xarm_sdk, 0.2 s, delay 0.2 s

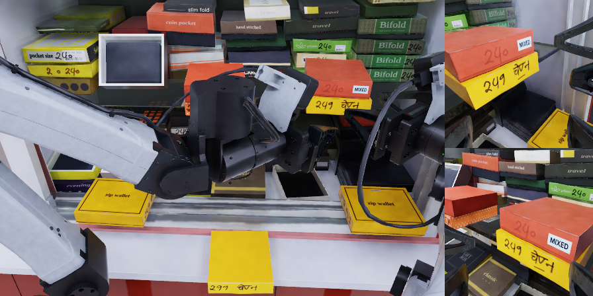R 212 -176 283, 77 64 3, 63 -77 9, 76. L 210 -92 254, 70 -72 -4, -72 -69 -7, 71. Camera -277 -4 504, 85 9 -53, 10 -99 0
right.set_servo_cartesian([212.2, -176.0, 283.3, 72.0, -84.7, 147.7])
right.set_gripper_position(657)
left.set_servo_cartesian([209.7, -92.2, 254.3, -119.8, -85.2, -106.1])
left.set_gripper_position(611)

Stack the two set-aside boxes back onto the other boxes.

right.set_servo_cartesian([216.4, -185.3, 284.4, 42.9, -84.4, 177.7])
right.set_gripper_position(667)
left.set_servo_cartesian([221.8, -98.6, 272.0, -58.5, -85.1, -166.5])
left.set_gripper_position(617)
